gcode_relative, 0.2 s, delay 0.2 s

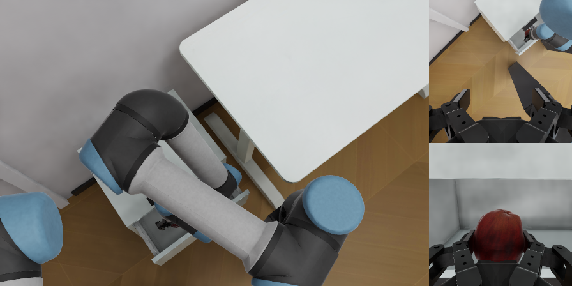R 268 -3 -299, -1 0 -100, 0 -100 0, 59. L 324 253 397, -3 -1 -100, -65 -76 2, 85. Camera 14 25 1074, 27 -20 -94, -59 -81 0

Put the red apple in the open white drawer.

T1 G91 G1 X-6.3 Y-2.2 Z-27.7 A0.0 B0.0 C0.0 S19.9
